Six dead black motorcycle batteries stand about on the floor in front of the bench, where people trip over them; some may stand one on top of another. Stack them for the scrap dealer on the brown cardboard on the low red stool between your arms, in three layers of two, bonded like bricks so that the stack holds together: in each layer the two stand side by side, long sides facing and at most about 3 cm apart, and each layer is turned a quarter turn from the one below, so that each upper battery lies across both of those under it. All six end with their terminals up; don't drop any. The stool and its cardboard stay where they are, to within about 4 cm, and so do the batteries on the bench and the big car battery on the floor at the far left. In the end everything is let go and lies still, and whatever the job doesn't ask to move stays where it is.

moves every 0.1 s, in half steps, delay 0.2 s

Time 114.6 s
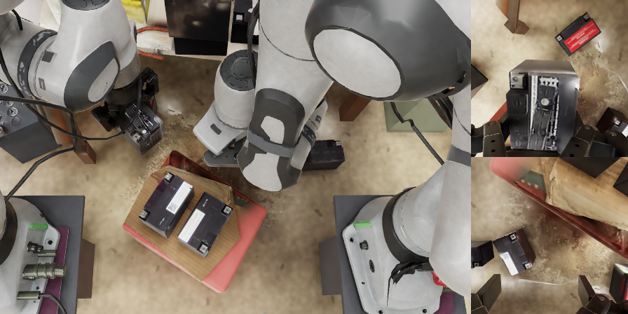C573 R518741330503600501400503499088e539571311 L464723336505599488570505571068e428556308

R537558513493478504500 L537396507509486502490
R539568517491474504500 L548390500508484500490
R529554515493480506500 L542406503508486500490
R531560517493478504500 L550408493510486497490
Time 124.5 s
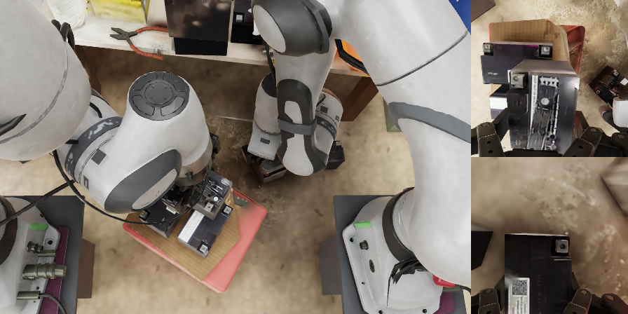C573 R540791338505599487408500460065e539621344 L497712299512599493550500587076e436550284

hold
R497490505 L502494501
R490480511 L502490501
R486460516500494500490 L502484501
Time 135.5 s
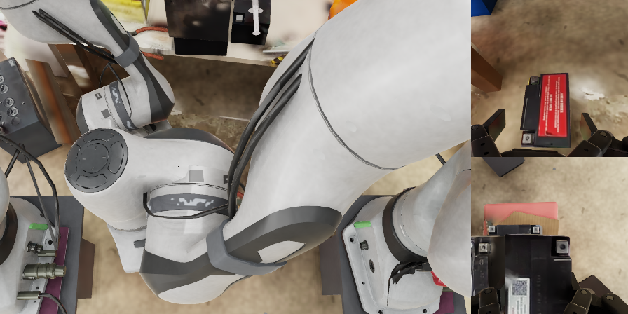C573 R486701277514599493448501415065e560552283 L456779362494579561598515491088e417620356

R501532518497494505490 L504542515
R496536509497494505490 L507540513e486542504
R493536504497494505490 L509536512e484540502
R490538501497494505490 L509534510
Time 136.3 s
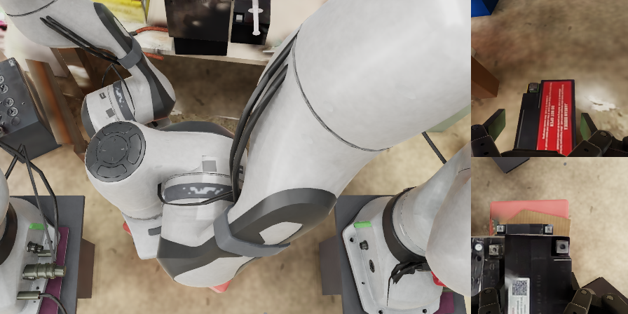C573 R488707282514599494449502414065e557553287 L455785368492577563599516493088e418626356

R487530491 L505532503497504495500
R490526492 L508528500495504495500
R490522494 L507524496495506495500
R488520495 L507520494495506495500
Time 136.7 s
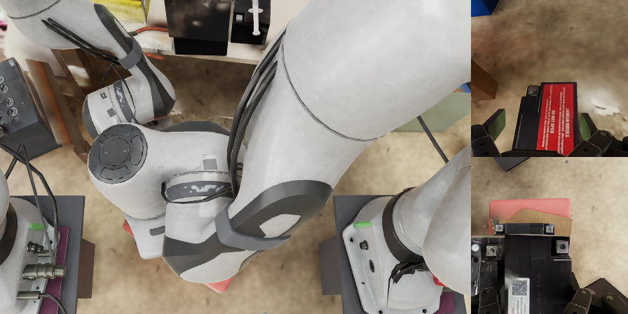C573 R488709282514599494449502414065e555554289 L455787370491576564599516494088e418628356

R488516495 L507518494495506497500
R486516495 L506518492495506497500
R488514495 L506518492495506497500
R491510496 L505516495495504497500
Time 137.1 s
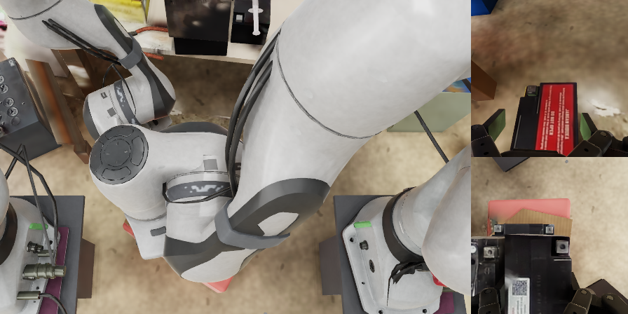C573 R488710281513599494449501414065e554555290 L455788370492577564599516494088e418629356

R493506498 L501512496
L499506498
hold
hold
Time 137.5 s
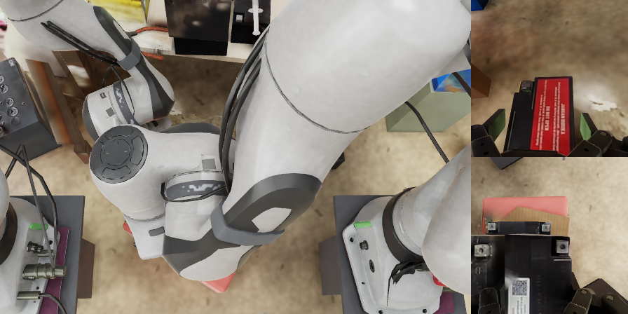C573 R487712281513599492449500414065e552556291 L456790369494578562599514491088e417630356

R502496501
R502496501 L504496501
R504496501 L504496501
R504496501 L504496499
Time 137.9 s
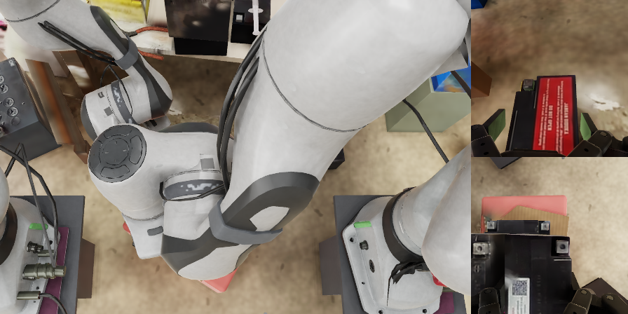C573 R486712281512599492449500414065e552556291 L455790369494578562599514492088e416631356

R504496501
R504496501
R504496501
R504496501
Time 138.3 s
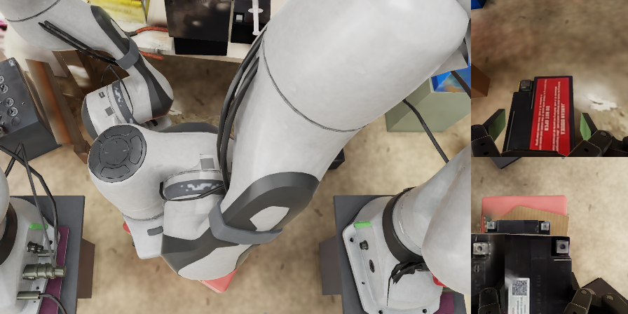C573 R486712281512599493450500414065e552556291 L456790369494578562599514492088e416631356

R504498501
R504500501
R504502499
R504506499
R504506499
R502508499
R502508499500500500514 L498498501502500499460
R502506499500500500509 L498498501502500499460
R499506498500500500509 L498498501502500499460
R503508495 L498498501502500499460
R508518492 L498498501500500500460
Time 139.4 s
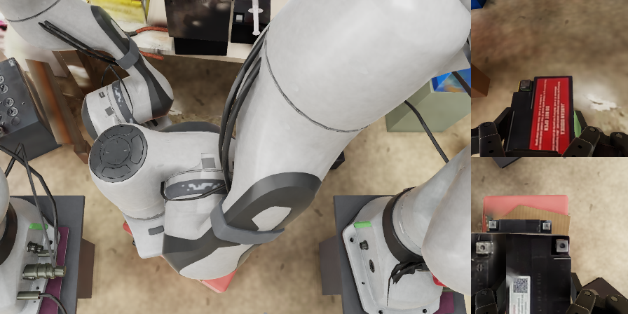C573 R486711282511599494450500414075e553555291 L456790369494578562599514492072e416631356

R513522493 L498498501502500499460
R513522495 L498498501500500500460
R509520494
R507516496
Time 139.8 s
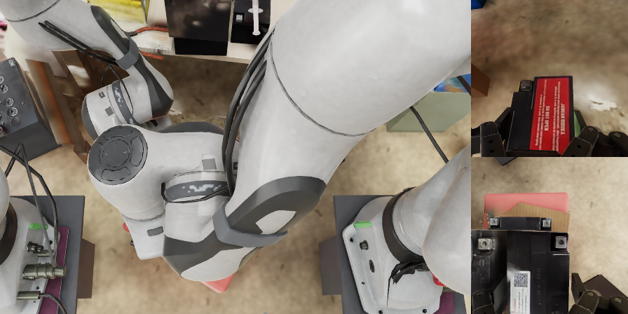C573 R486711282511599494450501413075e553555290 L456790369494578562599514492072e416631356

R503512497
R498506501
R496496501 L501488510
R494486502 L505476517
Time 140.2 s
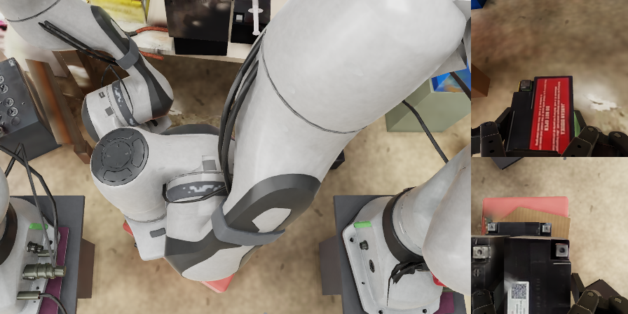C573 R487713281513599493450500414074e552556291 L456790369494578562599514492072e416630356

R494474502 L507456527500502500490
R494460502e532484489 L509436535500504500490
R494442502e550474477 L507406519502508499490
R497424505 L504376501502512501490
R511398528504504499513 L507348478502516501490e500350484
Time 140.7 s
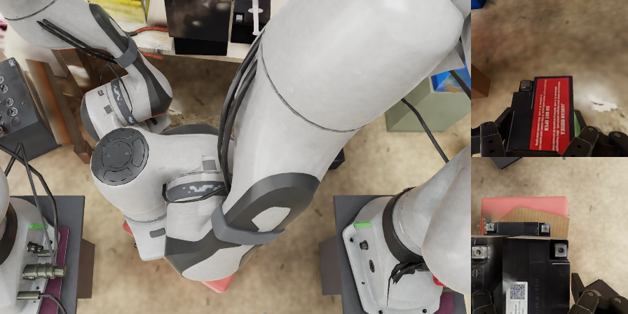C573 R487712280512599492450499414074e554555291 L455788370494579562599514491072e415627356

R522378546506506498513 L508330461502516501490
R524398543506504500511 L509356471502514501490
R537414554508506500500 L509362477504510501490
R552436559507510496500 L506368484505508503490
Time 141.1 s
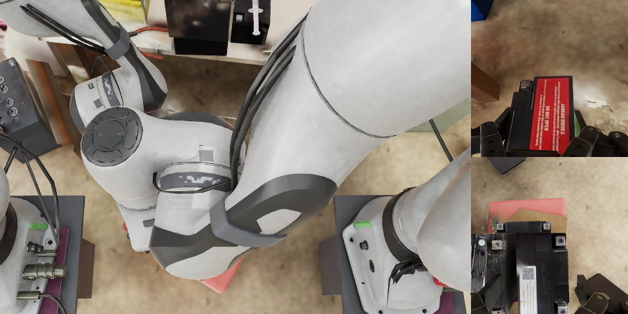C573 R486700284512599492445500416088e561551285 L456774364499579561598513484072e413615355

R565448568507516494500 L509368485505506503490
R554460558503512495500 L509386494507504502490
R559470559503516495500 L514382496507506502490
R563480560501520496500 L515378496507506502490
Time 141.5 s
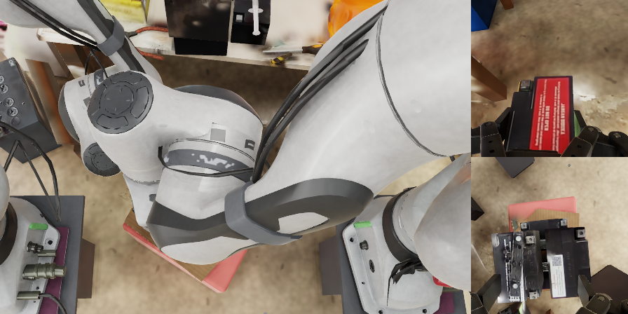C573 R492693293513599495439504421088e570549279 L456762359501580560597514481072e413603352

R573486566501524496500 L519370495507506502490
R561488552501520496500 L519384501507506502490e498390443
R563496552501522496500 L521382503507506502490e500386436
R565502551501524496500 L524382504507506502490
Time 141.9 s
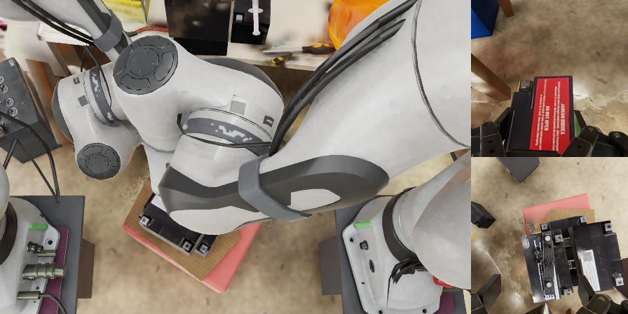C573 R499692303515599495431507428088e574548277 L458751355502580560597514479072e413593348

R573508557501530496500 L528378503505506503490
R559506545501524498500e522498498 L525394508507506502490
R560512546502528499500e517498504 L526398512509506502490
R560520546504530499500 L526402514509506502490
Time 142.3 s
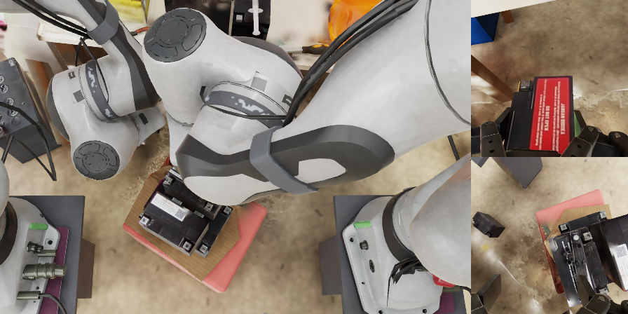C573 R508694311517598493423509437088e575548277 L461741352502580559596514477072e412583342

R564528547504532499500 L529404515509506502490
R568536548506534498500 L533402516509506502490
R569542550504536499500 L536400520509506502490
R568544548504536499500 L536404520509506502490
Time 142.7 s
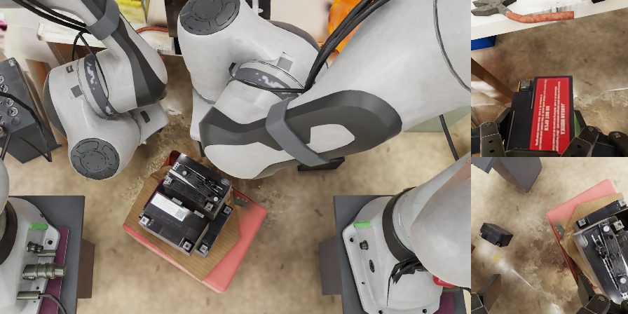C573 R517698318516598491414510451088e576547280 L463733350503581559596514475072e414574335

R568550546502538501500 L540402520510506499490
R568552546504538501500 L543402522510506499490
R562550542504536501500 L543404522510506499490
R562552540504538501500 L547402523511506501490
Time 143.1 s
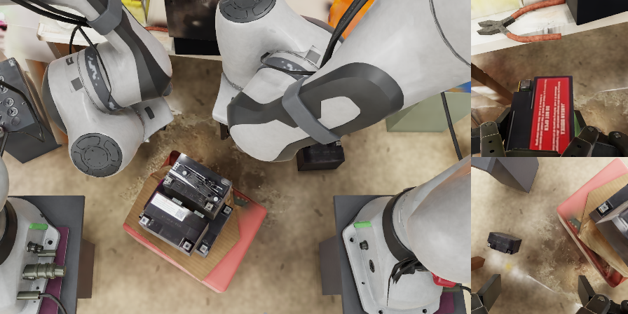C573 R527705325515598490406511468088e575548285 L466725348504581559595514474072e416565326

R562556540502540501500 L552400524511506501490
R557550535502536501500 L552404526513506501490
R559554534502538501500 L561400528512506499490
R560558534504540501500 L567396526512506499490
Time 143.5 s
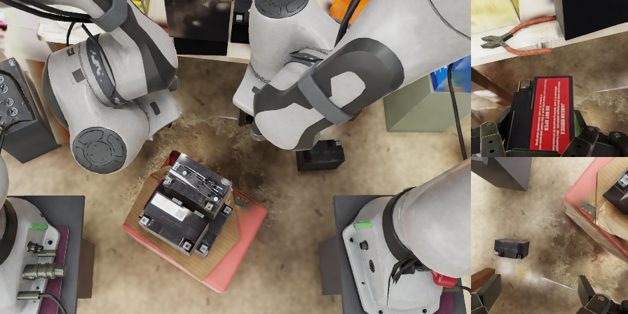C573 R537713331513599489402511487088e573550294 L470717347504581558595515472072e419557314

R551552528504534501500 L565402527512506499490
R552554526504536501500 L575394528514508496490
R552556526507540502500 L588386529514508496490
R545548521507534502500 L588392529514508496490
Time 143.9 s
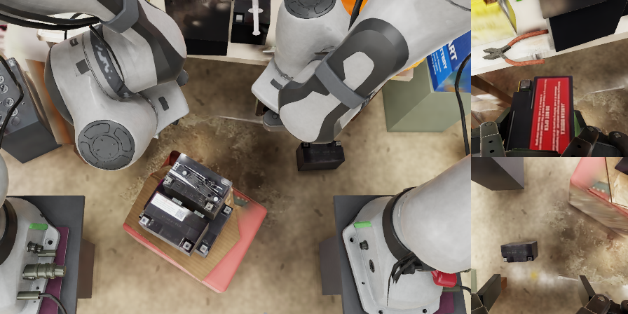C573 R546720336511599489401512505088e571553304 L473709346504582558594516470072e425551298

R549552520507538502500 L603386529515510494490
R548556518506540500500 L617380527516512492490e537504325
R530542513506530500500 L608394526516512492490
R519530508504520501500 L600406528516510490490
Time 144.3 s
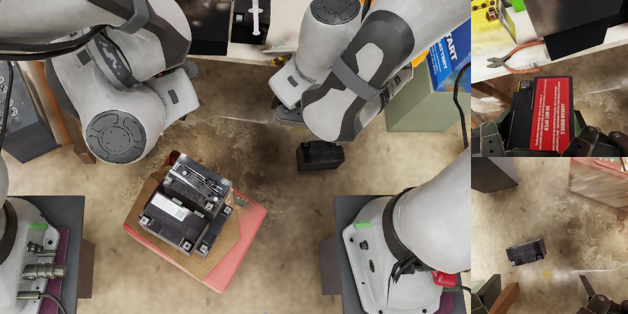C573 R554728340508599491404510526088e569557314 L477701345503582557594518469072e430549280

R521536511506526500500 L603404523514510490490
R532544519510536499500 L610400517512510489490
R543556522512544499500 L622390508510512489490
R533546516510534497500 L608402509512514489490
